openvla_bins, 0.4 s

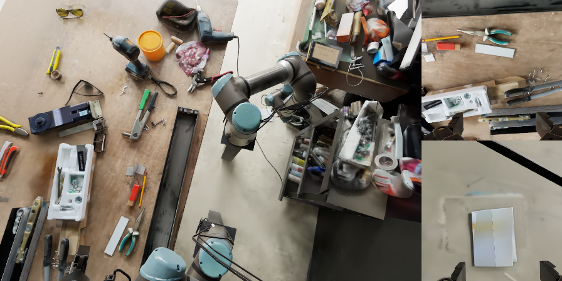R 481 -275 1818, -10 21 97, -5 -98 21, 88. L -363 348 620, -44 10 89, -22 95 -21, 88. Camera 1942, 0 -20 -98

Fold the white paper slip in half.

done
